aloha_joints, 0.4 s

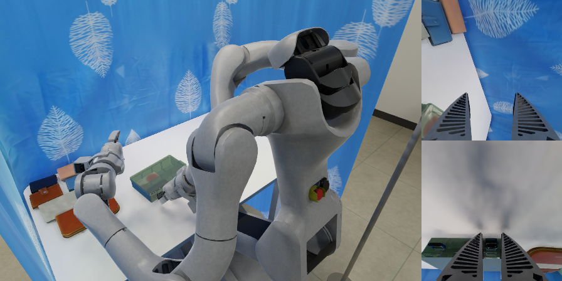R joints 23 25 -129 -114 -32 -56 78, 329 176 27, 61 8 -79, -13 99 0, 38. L joints 92 23 -28 -121 -136 40 40, 524 236 177, 81 -50 -31, 26 -16 95, 94. Camera -309 504 756, 63 -53 -56, -64 -77 0
[1.614, 0.396, -0.490, -2.105, -2.371, 0.702, 0.699, 0.79, 0.394, 0.443, -2.250, -1.983, -0.550, -0.971, 1.361, 0.32]

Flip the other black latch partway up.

[1.614, 0.396, -0.490, -2.105, -2.371, 0.702, 0.699, 0.79, 0.400, 0.424, -2.257, -1.926, -0.493, -0.924, 1.291, 0.32]
